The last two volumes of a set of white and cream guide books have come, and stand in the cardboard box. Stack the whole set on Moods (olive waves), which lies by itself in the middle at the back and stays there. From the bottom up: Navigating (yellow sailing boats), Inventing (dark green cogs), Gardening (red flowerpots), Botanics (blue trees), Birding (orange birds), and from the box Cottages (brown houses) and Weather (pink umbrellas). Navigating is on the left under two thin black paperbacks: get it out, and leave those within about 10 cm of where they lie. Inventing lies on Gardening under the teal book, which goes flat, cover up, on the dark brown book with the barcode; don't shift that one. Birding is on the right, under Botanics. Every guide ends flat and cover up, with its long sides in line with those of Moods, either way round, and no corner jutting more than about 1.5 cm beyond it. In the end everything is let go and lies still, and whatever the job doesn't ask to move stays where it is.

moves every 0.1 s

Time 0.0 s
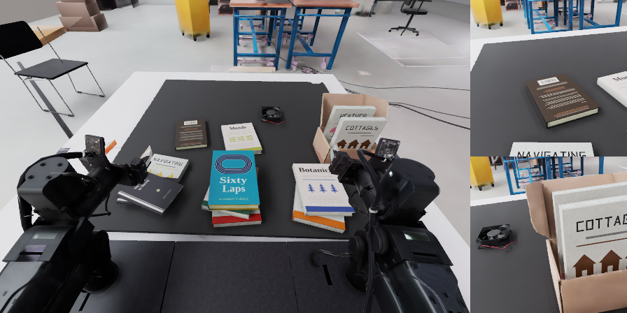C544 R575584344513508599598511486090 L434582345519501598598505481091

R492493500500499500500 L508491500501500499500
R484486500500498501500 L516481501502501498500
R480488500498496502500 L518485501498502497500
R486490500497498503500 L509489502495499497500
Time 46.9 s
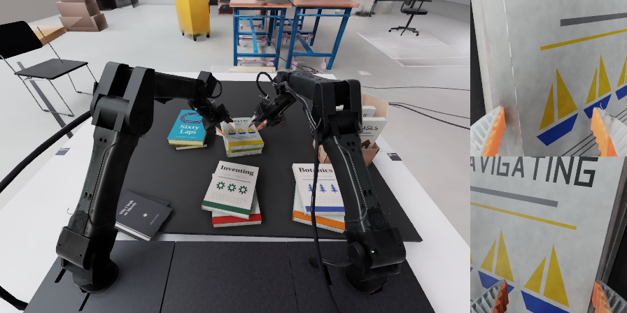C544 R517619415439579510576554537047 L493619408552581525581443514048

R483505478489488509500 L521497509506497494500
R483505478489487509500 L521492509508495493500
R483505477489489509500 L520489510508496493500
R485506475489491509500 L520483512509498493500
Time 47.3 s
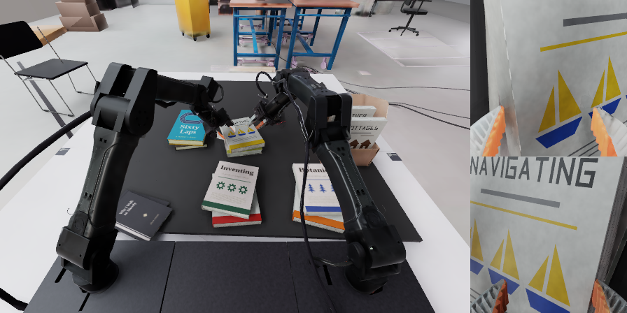C544 R517619416438578505573555541047 L493622407551582527580444520048

R485506474489493508500 L520481512509500494500
R484506476489494508500 L520481511509501494500
R484506476489495508500 L520481511510502494500
R485505476488495508500 L520481511510502494500
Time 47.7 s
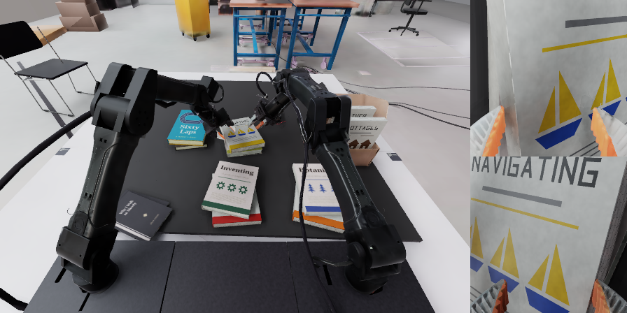C544 R517619416438578505572555543047 L493622408550582528580444521048

R484505476488496508500 L520481511510503494500
R484505476488496508500 L520481511510503494500
R484505476488496507500 L520481511510503493500
R484505476488496507500 L520481511510503493500
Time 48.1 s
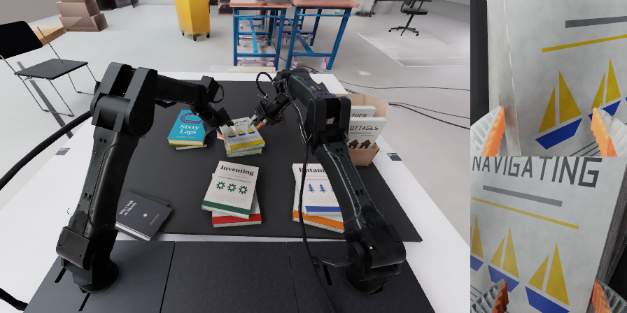C544 R517619416437578505572555543047 L493622408550582528580444521048

R485504476489498507500 L520478511510505493500
R486503476489500507500 L520475512511507493500
R486501476490502506500 L520472512511508493500
R485495482493502505500 L520471512511509492500
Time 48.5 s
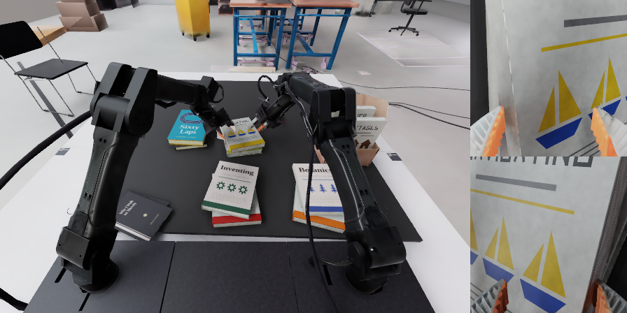C544 R518621414436577504571557541047 L494622407550582528580444520048

R485494482493504504500 L520472512510512492500
R486493483494506503500 L520474513509514491500
R486493484495505503500 L520475513508512491500
R485493486495502503500 L520481512508510491500
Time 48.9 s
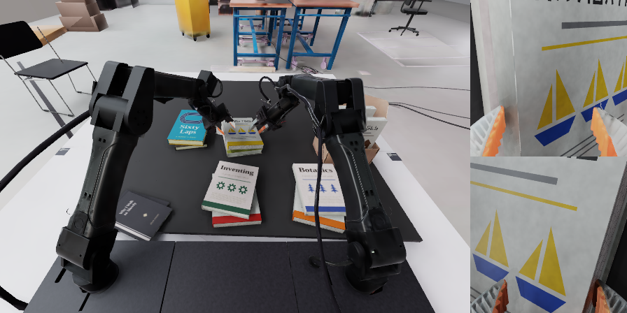C544 R518621412437577506574558534047 L493617409552581528581443513048

R484493490496500503500 L521490508506508492500
R484492490497499504500 L520494506505507492500
R483492490497498504500 L520494506504507492500
R483492490497498503500 L520494506504507492500
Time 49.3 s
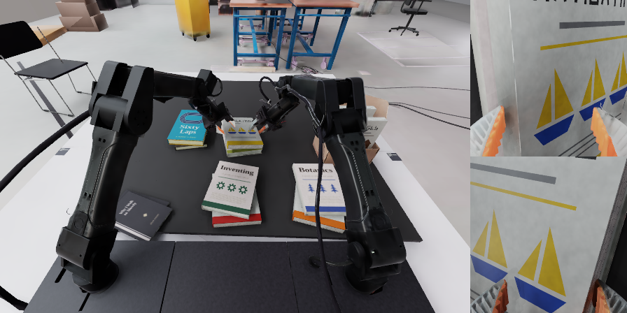C544 R518621412437577507574558533047 L493617409552581528582443511048

R484492489497498503500 L520494506504507492500
R484492490498497503500 L520494506504506492500
R484494492498496502500 L515504504502503494500
R484497494499495501500 L510513501501500497500
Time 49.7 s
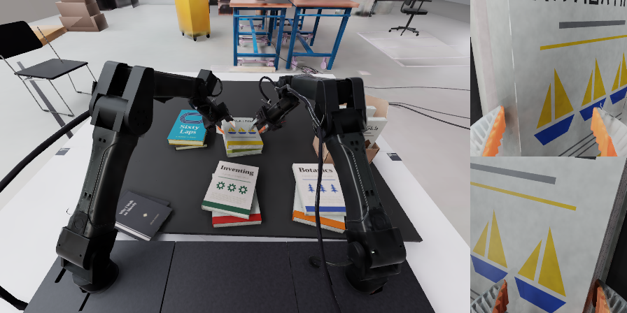C544 R518621412437578506575558532047 L493617409552581527582443511048

R492499497499497499500 L503518499499498500500
R498502500500499498500 L495521498497497502500
R507503504501500498500 L487520497496497504500
R516504508502501497500 L480520496496496505500
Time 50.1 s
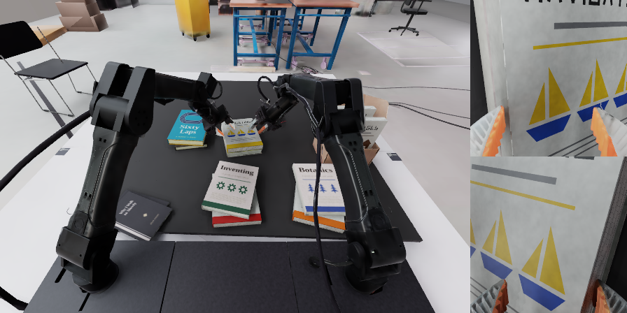C544 R518621411439579505576557533047 L493619409552581527582444512048

R516504508502501497500 L481519496496496504500
R521491509502501498500 L479502491495498502500
R525479510502500499500 L477480488496500500500
R523482508 L478479489497500501500
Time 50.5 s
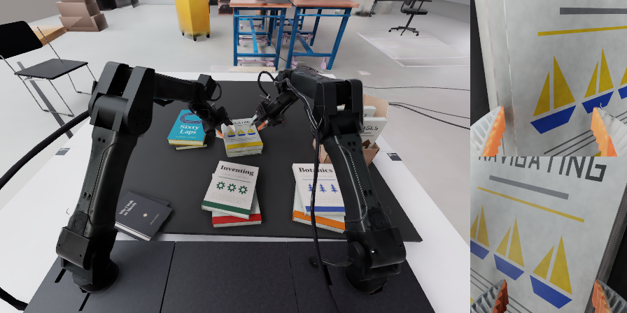C544 R519616414438578508575555537047 L493619407554580525581442512048

R522492504 L478483492497499502500
R519507497496501498500 L481495494497498503500
R515510497496501498500 L482506493495498504500
R514509500497502498500 L482508494495497505500
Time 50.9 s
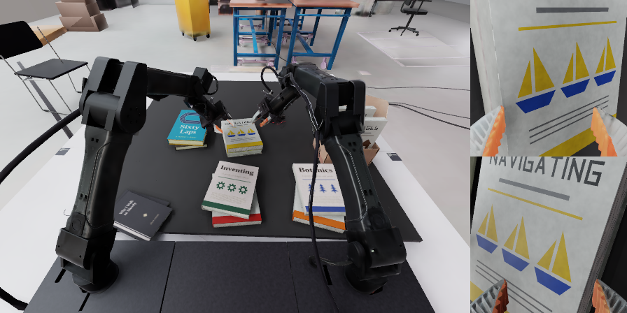C544 R520614414438578507574556537047 L492614406556579525580440510048

R514508502498502498500 L482508495496497505500
R513506503 L484507496497497505500
R510503503 L488505497498498504500
R506501502 L493501499500499503500
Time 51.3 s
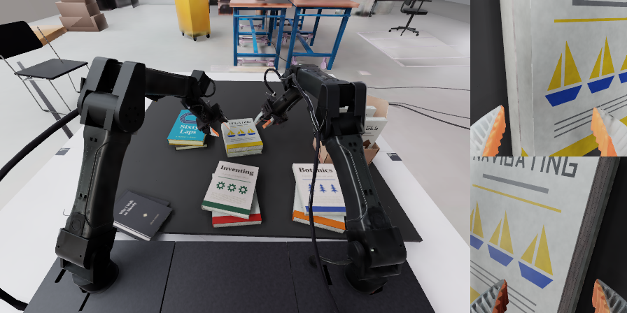C544 R524615414439579506575556535047 L488616405553582523581444514048

L497498501
L499497501
R500502500 L500498501
R500502500
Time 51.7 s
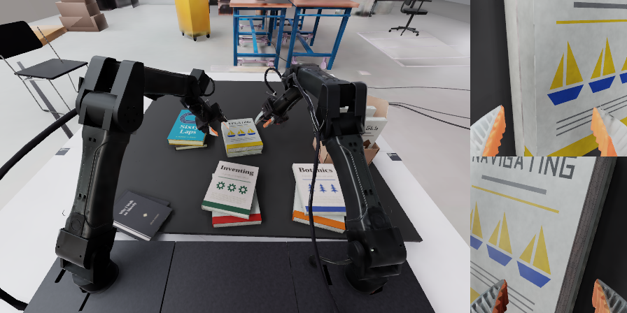C544 R524615414439579507576555535047 L487616405552582524582445514048

hold
hold
hold
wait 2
R498487496503501501500 L501493497503500498500
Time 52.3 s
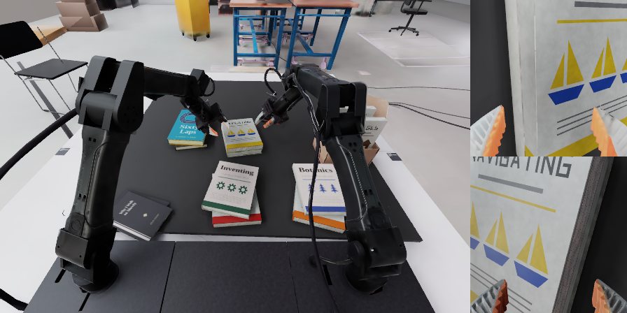C544 R524616414440579507576555535047 L487616405552582524582445514048

R497474491506501501500 L501485493505500498500
R496471479506504501500 L500485485505502498500
R494460477510506502500 L501485482506505498500
R491461474512508502500 L501492479504507498500
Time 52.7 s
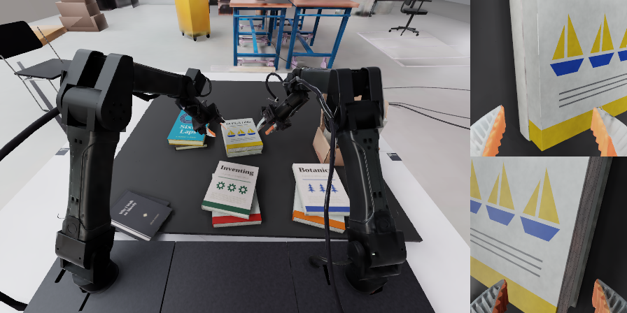C544 R525615403441580505578555530047 L485613399552581525582444511048

R489468476512509503500 L501499476503508498500
R489478475510510502500 L502501474502509498500
R491483475509510502500 L502500472501510498500
R492484474508510502500 L503497473502511498500
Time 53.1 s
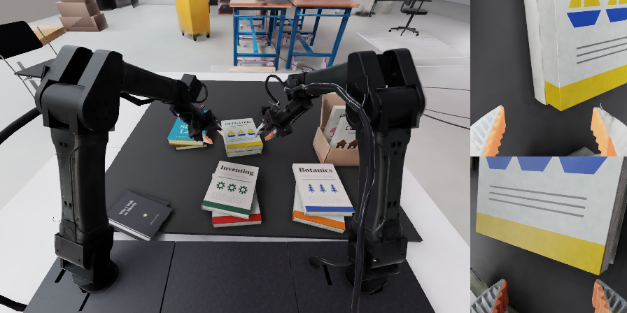C544 R522613390441580511580554526047 L483614390553582522583444505048

R492481474509511503500 L504496473502511498500
R492480473508511503500 L504498471502511498500
R492481472508511503500 L504499470502511498500
R492482472508511503500 L505499469501511498500
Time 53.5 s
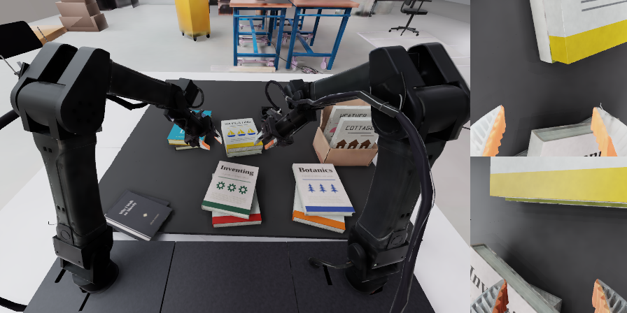C544 R520611377442580517581554521047 L482614380555582518583445498048

R492485470507511503500 L505499470501511498500
R493486470506511503500 L504499470501511498500
R493486470506512503500 L503501468500511498500
R493486470506512503500 L502501467499511498500
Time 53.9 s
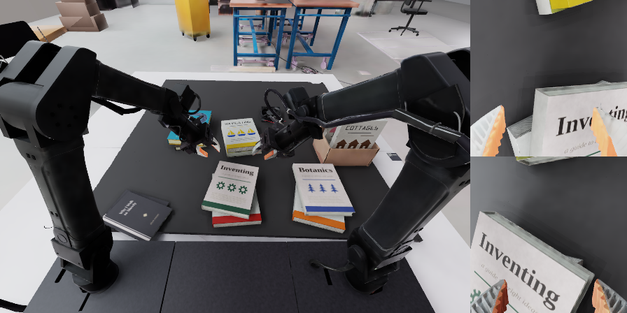C544 R518610364444580522583554515047 L481614371556582513583445490048

R494487469506512503500 L503501466499512498500
R494488469505512503500 L502502465498512498500
R495489469505513503500 L501503463497511499500
R495493468504513503500 L501504463497511499495
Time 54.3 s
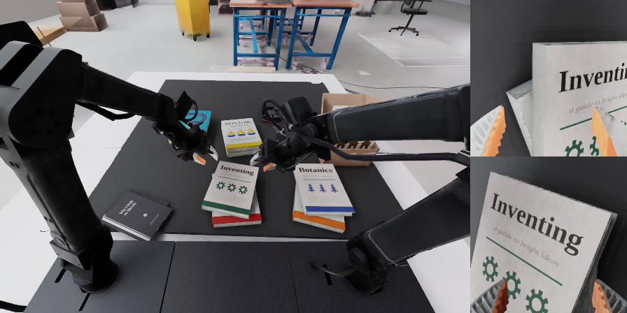C544 R516609350446579528584554510047 L480615361557582508582445482047

R496496468504513504500 L501504463497511499495
R498507476503513503495 L502506467497510499500
R499514486502513503495 L502508471497509499500
R500516495503512502500 L503508476497508499500
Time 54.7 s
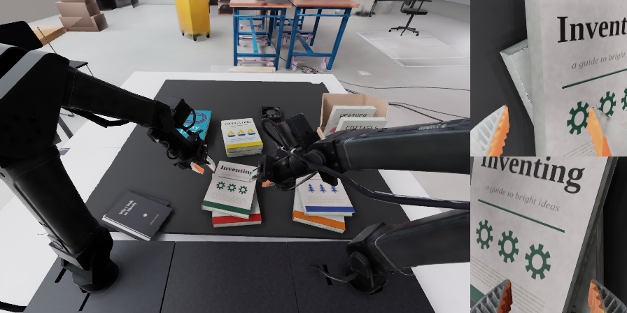C544 R515613339449580530585553502042 L478616353557582503580445476044

R497513502503510503500 L506509483497506498500
R495510506504507503500 L509509488497504498500
R494508508504506503500 L511508492497503498500
R495506507504504503500 L510509493497502498500
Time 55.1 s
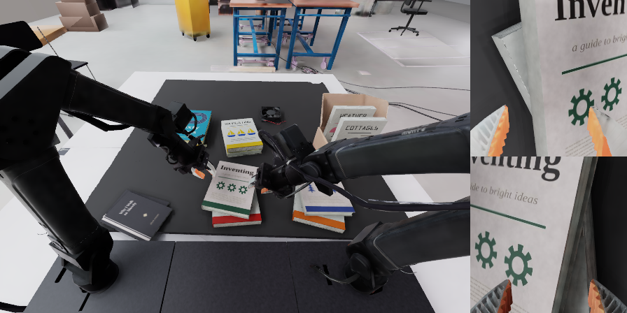C544 R515619339451581531585552498042 L480618350557582501579445473044

R495504506504504503500 L509510494497501499500
R495503505504503503500 L508512493495501499500
R495504504503503502500 L508512493495501499500
R496504503503503502500 L507513494495500500500
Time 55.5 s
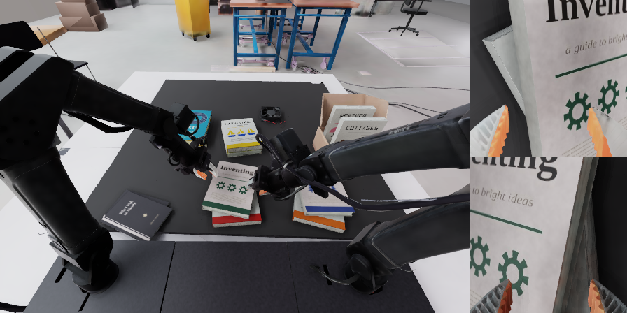C544 R513622339452581532585552497042 L481619350558582501579445471044

R497502503503503502500 L506513493494500500500
R498499503503503502500 L505512493494500500500
R499498503503502503500 L504511494494500500500
R499497503503502503500 L504510494495500500500
